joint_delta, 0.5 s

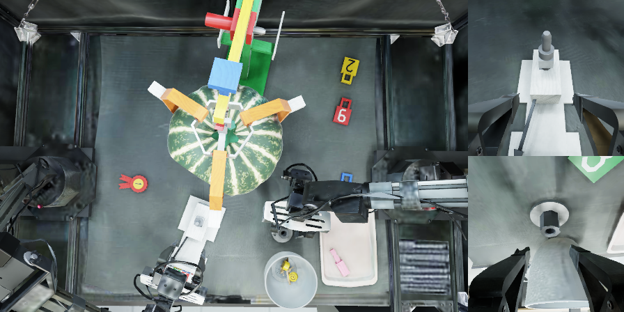R joints 4 4 33 33 49 83, -121 -134 70, -42 8 -91, -17 -98 -1, 45. L joints -46 30 5 -135 -88 46, -164 109 74, 74 -27 -62, -33 -94 1, 62. Camera 0 -2 853, 9 0 -100, 1 -100 0

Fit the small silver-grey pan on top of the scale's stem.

R526574523550425452501 L500500500500500500501
